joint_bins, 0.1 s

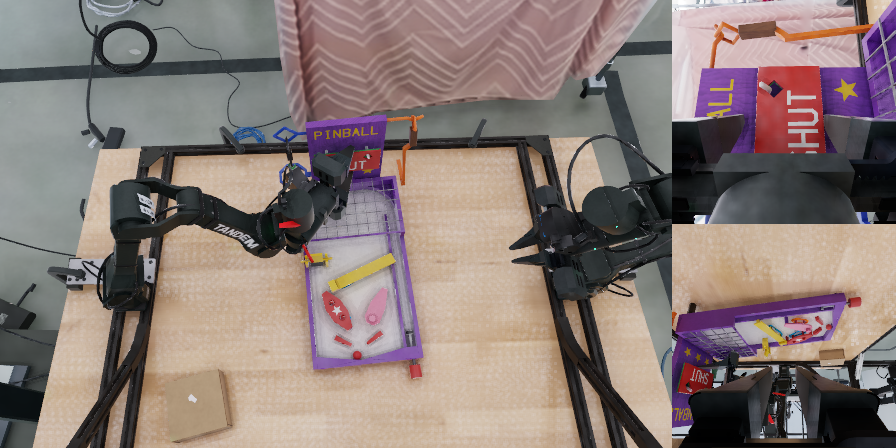R joints 8 29 48 -63 6 6, -6 -285 219, 0 72 -70, -100 1 1, 21. L joints 11 114 54 60 -45 -90, 214 -4 181, 83 -55 0, 0 1 -100, 79. Camera -312 22 997, 43 1 -90, -2 -100 -2

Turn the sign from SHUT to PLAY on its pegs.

128 128 128 128 128 128 65 129 128 129 127 129 128 255
